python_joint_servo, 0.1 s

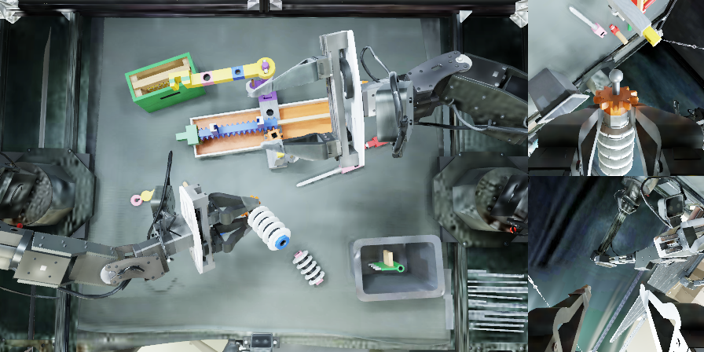R joints -30 -12 29 -71 -44 37, 88 -4 347, -22 97 -3, -86 -21 -45, 56. L joints -20 -4 37 89 38 113, -26 10 197, 35 -83 -43, 77 0 64, 22. Camera -5 -7 717, 7 1 -100, 1 -100 0
right.servo_j([-0.520, -0.208, 0.515, -1.236, -0.767, 0.640])
right.gripper.move(0.056)
left.servo_j([-0.355, -0.068, 0.637, 1.560, 0.658, 1.979])
left.gripper.move(0.022)

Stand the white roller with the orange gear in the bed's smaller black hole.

right.servo_j([-0.543, -0.166, 0.498, -1.318, -0.912, 0.537])
left.servo_j([-0.356, -0.072, 0.637, 1.563, 0.661, 1.977])
left.gripper.move(0.000)
